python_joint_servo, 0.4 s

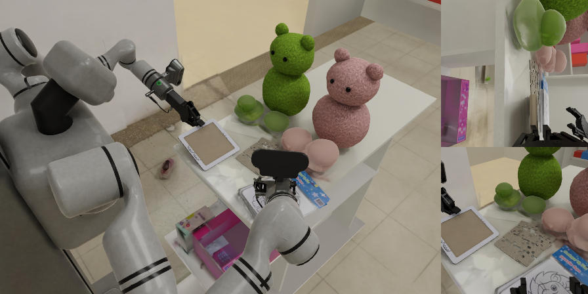R joints -9 72 -74 -106 -77 -66 135, 352 -264 96, 56 56 -61, 71 -71 0, 61. L joints -26 -100 84 67 79 82 -183, 375 60 46, 18 -91 -37, 1 -37 93, 12. Camera -70 -580 726, 45 55 -71, 77 -64 0
right.servo_j([-0.154, 1.252, -1.292, -1.854, -1.343, -1.144, 2.359])
right.gripper.move(0.061)
left.servo_j([-0.448, -1.747, 1.464, 1.166, 1.375, 1.428, -3.186])
left.gripper.move(0.012)

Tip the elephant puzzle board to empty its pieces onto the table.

right.gripper.move(0.062)
left.servo_j([-0.462, -1.679, 1.545, 1.342, 1.528, 1.369, -3.354])
